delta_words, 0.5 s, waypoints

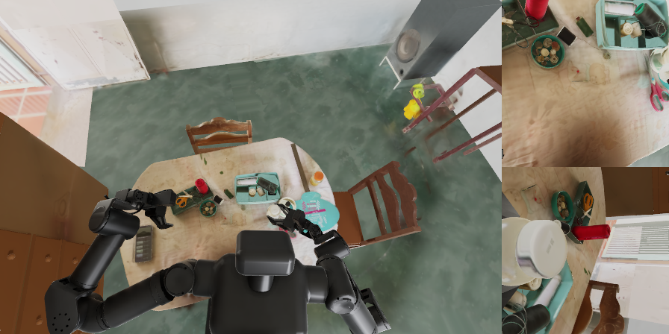R 119 1065 259, -80 34 50, 53 0 85, 55. L -282 932 226, 47 88 0, 0 0 -100, 107. Camera 1204, 2 91 41, 100 -2 0

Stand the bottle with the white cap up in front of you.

R left 55 down 53 near 33 ccw 12 close 41 L right 0 tipaway 0
